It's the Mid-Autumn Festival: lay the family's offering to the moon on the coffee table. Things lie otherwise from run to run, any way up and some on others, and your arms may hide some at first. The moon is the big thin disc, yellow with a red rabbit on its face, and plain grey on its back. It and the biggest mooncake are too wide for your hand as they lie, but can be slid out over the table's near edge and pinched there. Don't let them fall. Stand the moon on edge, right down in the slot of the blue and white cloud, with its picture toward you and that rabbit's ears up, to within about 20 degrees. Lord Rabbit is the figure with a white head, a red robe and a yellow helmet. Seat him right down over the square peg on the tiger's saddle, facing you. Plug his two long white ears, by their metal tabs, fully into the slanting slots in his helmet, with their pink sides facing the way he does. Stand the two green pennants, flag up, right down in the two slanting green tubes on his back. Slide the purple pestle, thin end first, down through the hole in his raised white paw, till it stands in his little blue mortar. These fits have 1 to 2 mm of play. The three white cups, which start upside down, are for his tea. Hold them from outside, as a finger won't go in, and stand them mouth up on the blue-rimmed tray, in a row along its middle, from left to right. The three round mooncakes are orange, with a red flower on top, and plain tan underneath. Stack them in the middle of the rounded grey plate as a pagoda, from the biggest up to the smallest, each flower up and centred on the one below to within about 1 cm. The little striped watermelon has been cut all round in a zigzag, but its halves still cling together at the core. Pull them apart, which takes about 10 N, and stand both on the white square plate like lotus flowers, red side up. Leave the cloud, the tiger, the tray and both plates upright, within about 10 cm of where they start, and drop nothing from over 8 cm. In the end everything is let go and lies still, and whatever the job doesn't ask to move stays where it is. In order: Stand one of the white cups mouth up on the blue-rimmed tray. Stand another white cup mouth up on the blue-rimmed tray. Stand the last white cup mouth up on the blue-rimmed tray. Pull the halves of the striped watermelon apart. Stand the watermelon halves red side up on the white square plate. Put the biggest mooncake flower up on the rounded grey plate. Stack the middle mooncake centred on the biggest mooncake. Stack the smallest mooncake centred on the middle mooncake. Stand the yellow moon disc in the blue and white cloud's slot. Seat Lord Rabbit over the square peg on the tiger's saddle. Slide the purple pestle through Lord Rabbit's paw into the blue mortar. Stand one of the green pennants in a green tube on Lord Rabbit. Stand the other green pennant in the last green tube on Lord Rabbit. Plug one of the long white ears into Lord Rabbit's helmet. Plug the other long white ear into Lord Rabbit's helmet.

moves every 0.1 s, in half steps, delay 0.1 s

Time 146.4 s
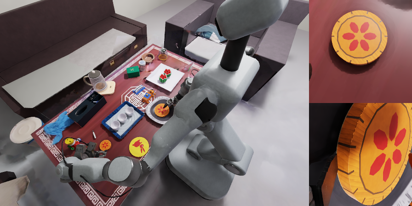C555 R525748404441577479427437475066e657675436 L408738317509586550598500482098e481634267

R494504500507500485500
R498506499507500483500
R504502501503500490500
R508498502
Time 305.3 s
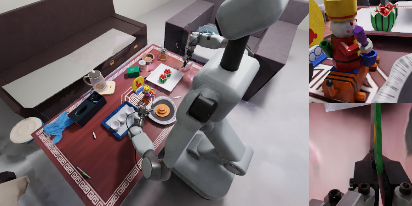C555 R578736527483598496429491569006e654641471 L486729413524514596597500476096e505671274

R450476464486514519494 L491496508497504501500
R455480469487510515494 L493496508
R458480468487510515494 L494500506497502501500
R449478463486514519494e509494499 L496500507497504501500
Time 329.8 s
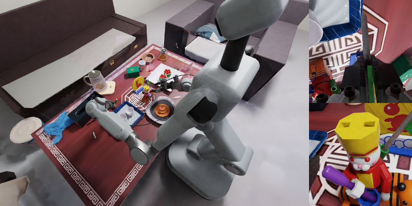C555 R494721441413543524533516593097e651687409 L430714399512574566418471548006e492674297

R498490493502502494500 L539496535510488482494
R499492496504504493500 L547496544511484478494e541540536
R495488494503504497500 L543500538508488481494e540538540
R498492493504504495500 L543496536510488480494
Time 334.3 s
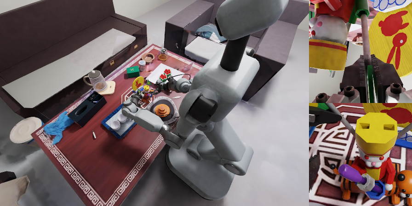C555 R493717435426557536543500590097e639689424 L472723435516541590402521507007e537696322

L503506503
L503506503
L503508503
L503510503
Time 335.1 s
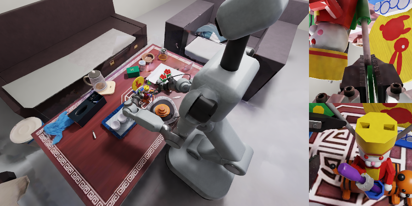C555 R493717435426557536543500590097e639689424 L472725436516541590403521508007e538696323

L503514505
L503514505
L503512505
L503514505
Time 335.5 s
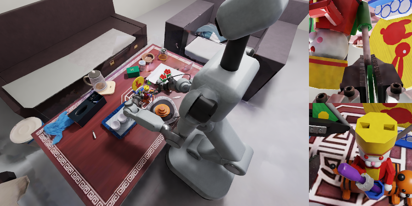C555 R493717435426557536543500590097e639689424 L473727437516541590403521508007e538696324

L503512505
L501508503
L501506503
L501508503
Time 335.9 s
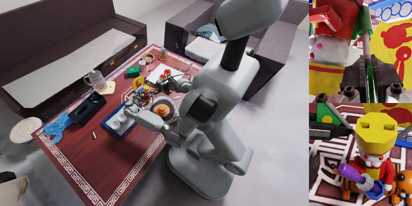C555 R493717435426557536543500590097e639689424 L473729438516541590403521508007e538696324

L501508503
L501508503
L500500500
hold
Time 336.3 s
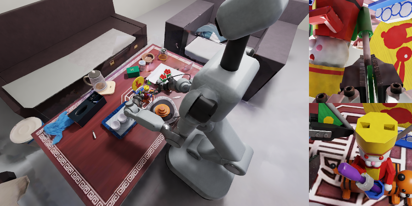C555 R493717435426557536543500590097e639689424 L473729438516541590402521508007e538696324

hold
hold
hold
R529512503501494498500 L500502500500500500514
R555522506501488498500 L500502500502500501512
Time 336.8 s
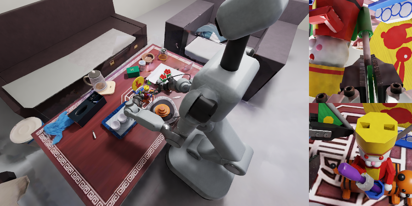C555 R494717435425557534542500591097e643686427 L473729438516541590402521507008e538696324

R570530511501484496500 L499496491502500501509
R568528510499484496500e573430569 L496492480
R554522508501488498500e553440558 L494490477
R553520506501488498500 L494486473
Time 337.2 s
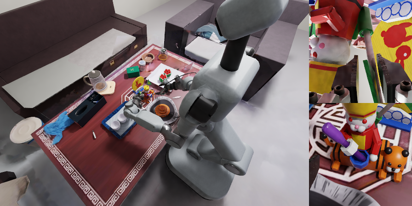C555 R507723438423558527532499595097e656675438 L473728435516541590402520508017e539696322

R562526502499484497500 L495482469
R564526509501486496500 L492482466
R564528509501486496500 L492476464
R565528507499484497500 L491468460
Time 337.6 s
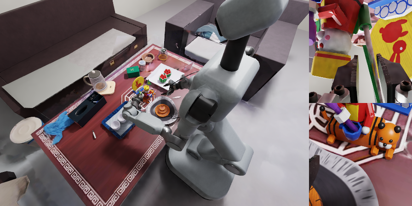C555 R519727437421559517521500598097e666661446 L472724429516541590403521508017e539696319

R567530512501486496500 L491466462
R567532512502486494500 L494480477
R569532509501484496500 L498494493
R567532514501486496500
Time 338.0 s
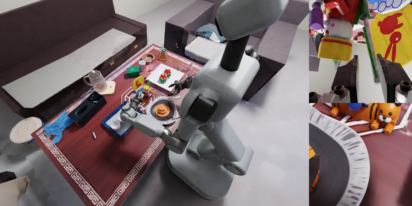C555 R532732439420559508510499600097e672646453 L471720424515541590402520508017e538695315

R569534513502486494500
R569532513501484496500
R569534513501484496500
R571536514502486494500e507456511
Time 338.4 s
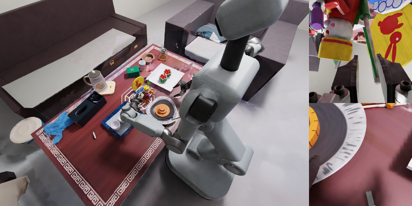C555 R545738441421561500499499600097e674634458 L471720424515540590402520508017e539695315

R572534510500486494500e506462508
R565530512501486496500
R543522511501492496500
R535520509501494496500
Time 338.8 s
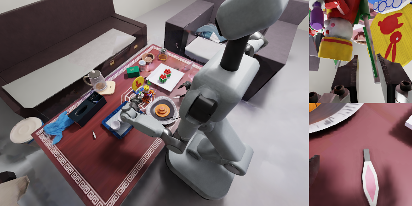C555 R557743443423563493490499599097e674627460 L471720424515540590402520508017e539695315

R532514504501492498500
R536518507501492498500
R530516505501494498500
R526514504
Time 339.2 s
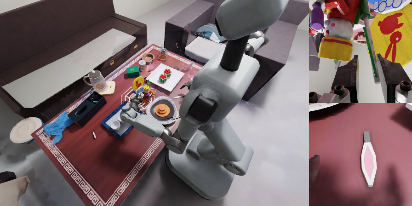C555 R562745443423563489485499599097e674624461 L471720424515540590402520508017e539695315

R520510502501496498500
R516510501
R516508503501496498500
R515508500
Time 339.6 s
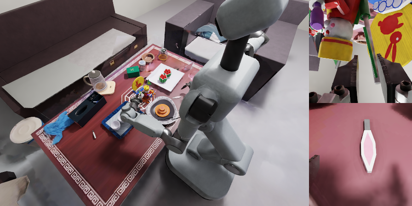C555 R565746444424563487482499598097e674624462 L471720424515540590402520508017e539695315

R514508502
R515508500498498499500
R511506499
R506506502
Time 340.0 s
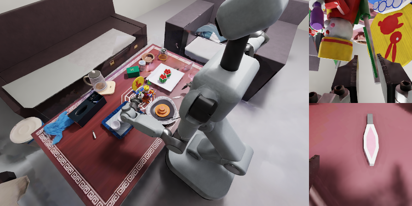C555 R567747444424563486481499598097e674623462 L471720424515540590402520508017e539695315

R502502501
R504502501
R503502499
R503502499
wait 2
R498504499501500498492
R494508498501500498492
R488506498500500500494
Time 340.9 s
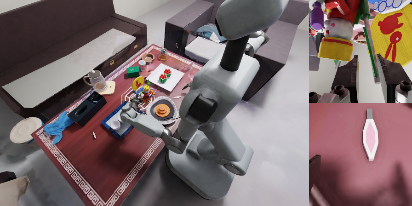C555 R567748444425564486481499598091e674624462 L471720424515540590402520508017e539695315

R489502501
R491504501502500501489
R489506501502500501489
R489506501500500500492
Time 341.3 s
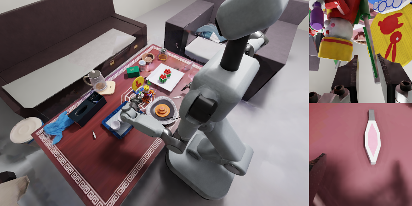C555 R565749443425564486481499598081e674626461 L471720424515540590402520508017e539695315

R493502502
R491502503500500500489
R489506501500500500489
R487506502501502503492
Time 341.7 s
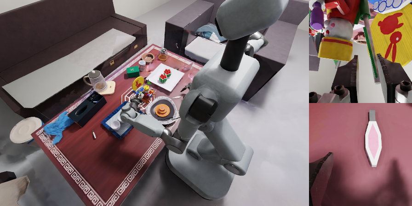C555 R564750443425565485481500598070e674628460 L471720424515540590402520508017e539695315

R491504503
R491504501500500500488
R491504501500500500489
R489504501500500500492
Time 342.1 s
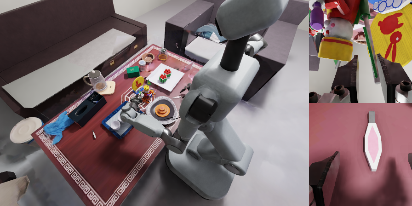C555 R562751443425564486481499598059e675631459 L471720424515540590402520508017e539695315

R491504501
R491504501500500500488
R492506500500502500489
R490506499500502500493
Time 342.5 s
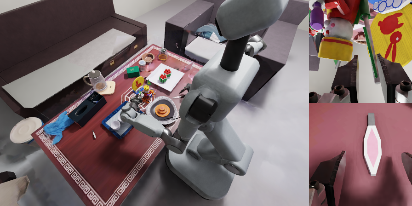C555 R561752442425564486481500598048e675633458 L471720424515540590402520508017e539695315

R492504500
R491504501502500501495
R492506500502500501495
R490508499
